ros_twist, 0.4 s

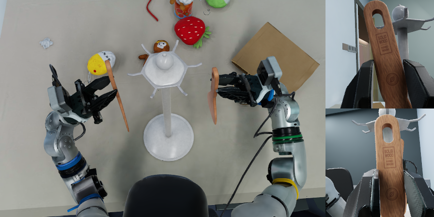R 286 -117 305, -7 86 51, 99 12 -7, 26. L 296 104 321, 18 -80 58, -97 -24 -3, 28. Camera -5 12 869, 40 -2 -91, -8 -100 -2

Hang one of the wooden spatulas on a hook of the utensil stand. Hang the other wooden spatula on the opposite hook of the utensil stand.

right_twist: {linear: {x: 0.023, y: 0.013, z: 0.052}, angular: {x: 0.20, y: 0.02, z: 0.01}}
right_gripper: {position: 0.000}
left_twist: {linear: {x: -0.039, y: -0.039, z: 0.036}, angular: {x: 0.01, y: -0.29, z: -0.29}}
left_gripper: {position: 0.000}
